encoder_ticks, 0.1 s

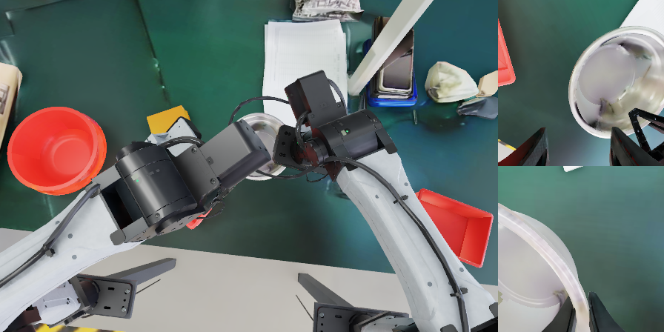R joints 28 105 95 -66 -7 36, 338 -100 161, 14 22 -97, -10 -97 -24, 9. L joints -51 105 110 -76 -11 -101, 279 14 236, 34 -14 -93, 72 -60 35, 42. Camera 176 -39 750, 21 2 -98, 11 -99 0
2372,3247,3126,1297,1963,2460,9,1468,3239,3294,1188,1928,902,42

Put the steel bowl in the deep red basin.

2375,3232,3140,1303,1964,2474,0,1468,3239,3294,1188,1928,902,43
